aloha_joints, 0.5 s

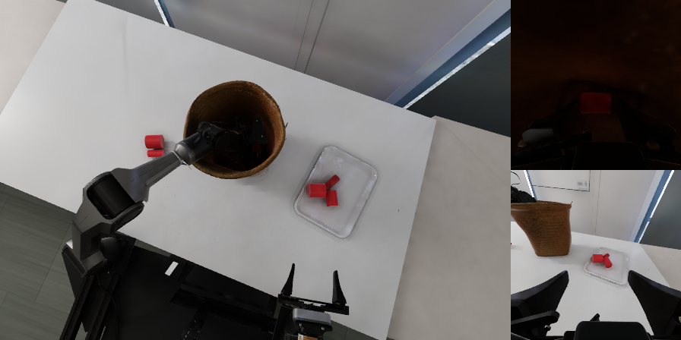R joints 16 1 1 -5 19 1, 180 -259 161, 94 20 -28, 24 -97 9, 100. L joints -28 130 -97 -24 36 40, 465 16 40, 31 -37 -88, -81 -59 -4, 62. Camera 243 -74 843, 18 7 -98, 37 -93 0
[-0.491, 2.272, -1.685, -0.411, 0.628, 0.697, 0.62, 0.287, 0.016, 0.023, -0.089, 0.334, 0.014, 1.00]

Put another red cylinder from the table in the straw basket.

[-0.449, 2.038, -1.720, -0.265, 0.871, 0.377, 0.63, 0.287, 0.016, 0.023, -0.089, 0.334, 0.014, 1.00]
